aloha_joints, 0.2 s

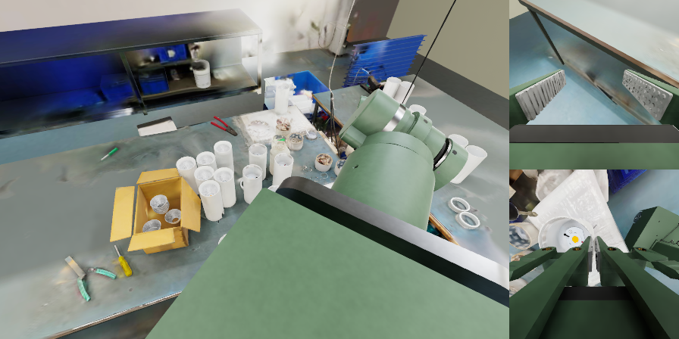R joints 110 -75 159 107 -18 -126 -99, 56 -743 171, 0 0 -100, -33 94 0, 4. L joints -79 -90 105 -100 18 45 -22, 604 418 106, 72 0 -69, 1 -100 1, 85. Torso joints 368. Base. Head -58 48. Camera 85 -54 904, 36 -57 -74, -84 -54 0
[-1.374, -1.564, 1.836, -1.751, 0.309, 0.783, -0.384, 1.00, 1.928, -1.315, 2.779, 1.867, -0.307, -2.206, -1.731, 0.05, 0.368, 0.000, 0.000, 0.000, -1.010, 0.837]

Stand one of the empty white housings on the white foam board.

[-1.374, -1.564, 1.836, -1.751, 0.309, 0.783, -0.384, 1.00, 1.928, -1.310, 2.777, 1.859, -0.307, -2.209, -1.731, 0.36, 0.368, 0.000, 0.000, 0.000, -1.009, 0.836]
